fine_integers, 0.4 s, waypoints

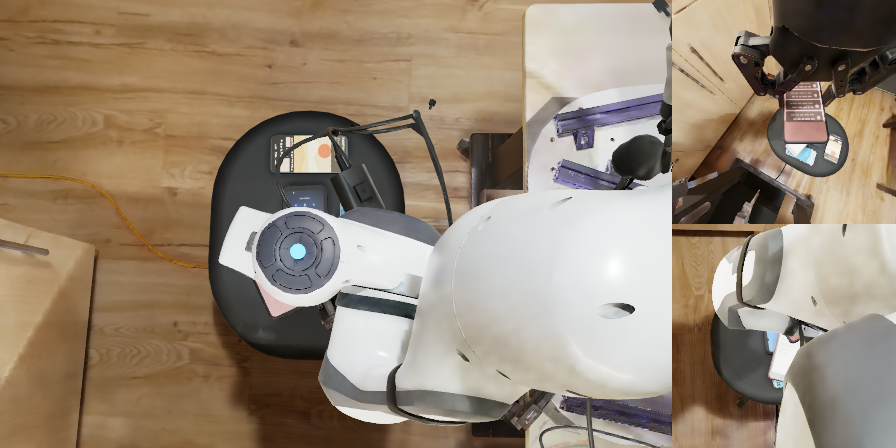R 413 12 -83, -1 0 -100, 43 -90 0, 70. Camera 382 62 856, 0 -12 -99, -100 0 0
41337,1156,-8334,-30653,-6876,147,7024

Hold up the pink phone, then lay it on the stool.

42778,5012,-24407,-31291,-2839,-53,3038
